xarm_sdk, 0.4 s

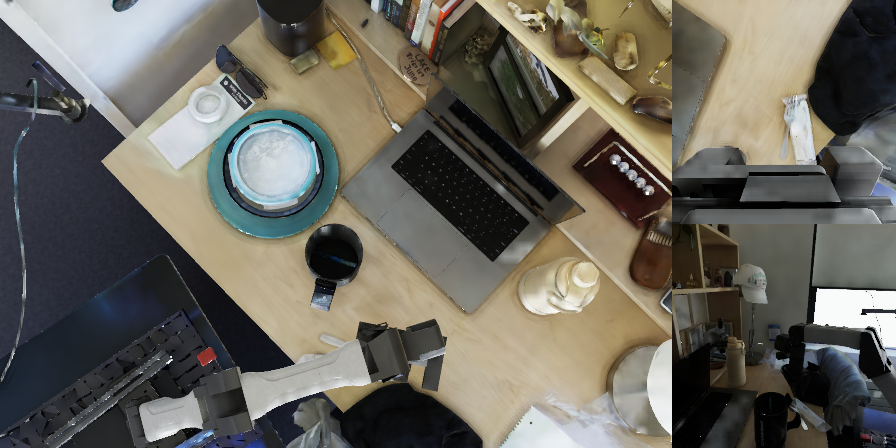R 399 -126 110, 4 -3 -100, -74 -67 -1, 36. Camera 366 -99 1454, 10 13 -99, 80 -60 0
arm.set_servo_cartesian([399.3, -125.6, 110.5, -179.2, -2.7, -48.1])
arm.set_gripper_position(412)

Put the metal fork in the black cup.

arm.set_servo_cartesian([396.7, -131.5, 111.6, -180.8, -0.3, -53.6])
arm.set_gripper_position(407)
